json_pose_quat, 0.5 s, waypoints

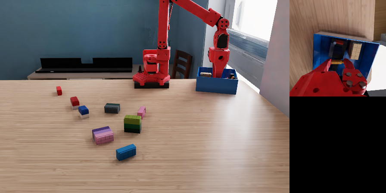R 20 183 27, 0 2 -100, -99 13 0, 25. Camera 653 -26 238, -92 1 -38, 1 100 0
{"arm": {"position": [0.020, 0.183, 0.027], "rotation": [0.009, -0.658, 0.753, 0.008], "gripper": 0.025}}

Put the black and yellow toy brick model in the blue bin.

{"arm": {"position": [0.020, 0.182, 0.023], "rotation": [0.005, -0.658, 0.753, 0.005], "gripper": 0.018}}
